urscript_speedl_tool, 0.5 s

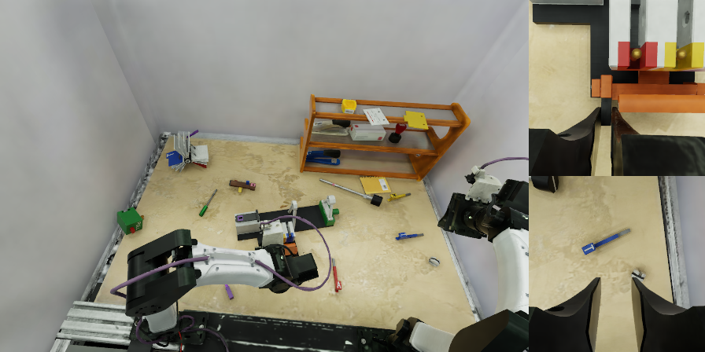R 521 630 334, 17 75 64, 97 0 -25, 31. L 26 774 278, -12 71 69, 99 0 16, 9. Camera 819, 1 79 62, 100 -2 0

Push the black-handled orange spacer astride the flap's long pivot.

speedl(in_tool([0.000, 0.000, 0.000, 0.00, 0.00, 0.00]), a=5) # right
rq_move(165) # right
speedl(in_tool([0.005, -0.002, -0.001, 0.01, 0.00, -0.01]), a=5) # left
rq_move(163) # left
